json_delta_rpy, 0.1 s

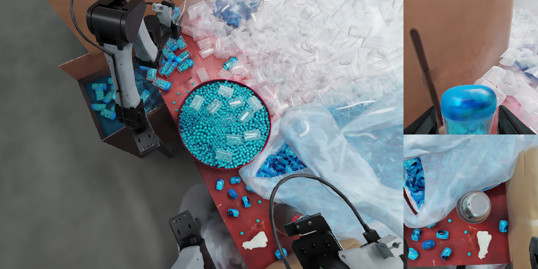R 275 -274 307, 48 -1 -88, 0 -100 1, 98. L 319 571 78, 74 66 -12, 67 -75 0, 50. Camera 118 -70 723, 11 22 -97, 89 -45 0

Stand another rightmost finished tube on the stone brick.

{"left": {"position": {"x": -1.1, "y": -2.0, "z": 2.5}, "rotation": {"roll": 0.2, "pitch": -0.1, "yaw": 0.0}}}
